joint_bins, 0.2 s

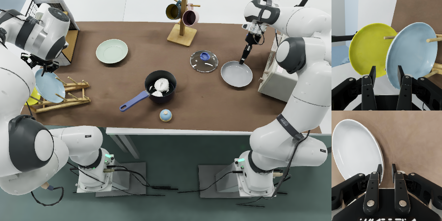R joints -14 38 11 -84 5 92 -68, 572 -399 25, -48 23 -85, 77 -36 -53, 23. L joints 4 -36 0 -147 43 103 -20, 311 629 238, -17 65 -74, 20 -72 -67, 44. Camera -207 19 930, 44 3 -90, 3 -100 -1

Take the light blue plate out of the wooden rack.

133 115 130 125 135 121 140 67 128 130 134 124 133 134 126 127
